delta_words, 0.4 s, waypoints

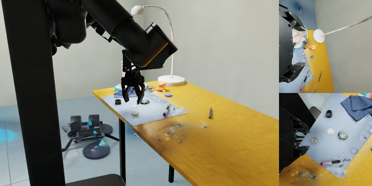R -27 416 1087, 0 100 0, 89 0 -46, 53. L -17 244 1420, 78 60 18, 21 2 -98, 107. Camera 490, 0 33 94, 100 0 0

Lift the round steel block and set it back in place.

R right 9 down 54 away 6 tipaway 0 close 1
